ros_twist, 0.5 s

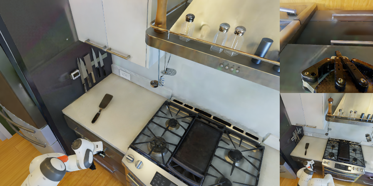R 349 395 -132, 40 -9 -91, 5 100 -7, 0. Camera -29 -202 1164, 59 40 -70, 57 -82 0

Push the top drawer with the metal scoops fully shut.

twist: {linear: {x: 0.017, y: -0.010, z: -0.008}, angular: {x: -0.01, y: 0.01, z: -0.01}}
gripper: {position: 0.000}
